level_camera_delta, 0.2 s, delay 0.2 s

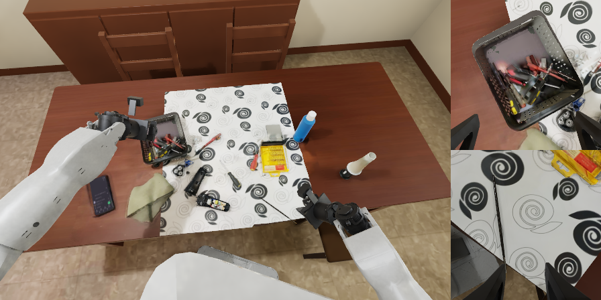R 281 812 177, -33 87 36, 72 -2 70, 37. L -294 690 426, 8 87 49, 99 1 -17, 89. Base. Head 17 63. Camera 920, 0 89 45, 100 0 0

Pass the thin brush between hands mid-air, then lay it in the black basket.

R461557481490483493493 L500500500 B500500500
